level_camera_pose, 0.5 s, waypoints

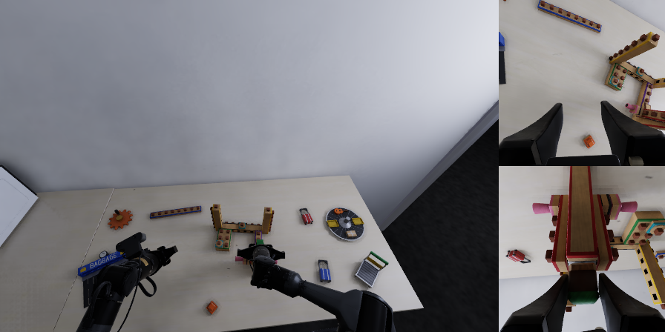R 59 788 328, 2 78 63, -100 -1 4, 33. L -269 700 257, 4 84 54, 87 -29 39, 45. Camera 971, 2 72 69, 100 -2 0
R515697332502578563400499504033 L433675314504584554587471539045

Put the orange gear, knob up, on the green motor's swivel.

R515694329502578563400499504045 L432675318503583555587471540045
